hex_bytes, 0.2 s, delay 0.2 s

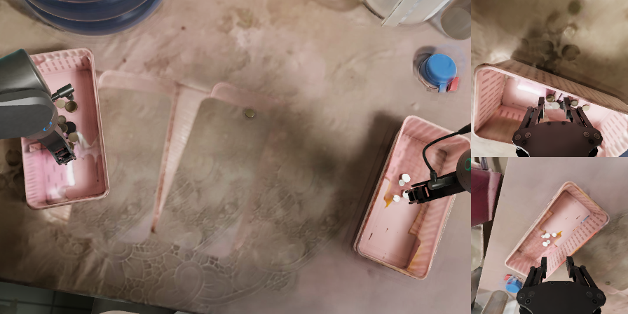R 322 724 98, 0 100 0, -96 0 -28, 33. L -203 821 181, 0 100 0, -52 -1 86, 32. Camera 847, 7 98 19, 100 -8 0

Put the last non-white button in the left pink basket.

8008008008008008008B47FB7FF7657F87FE8058C3
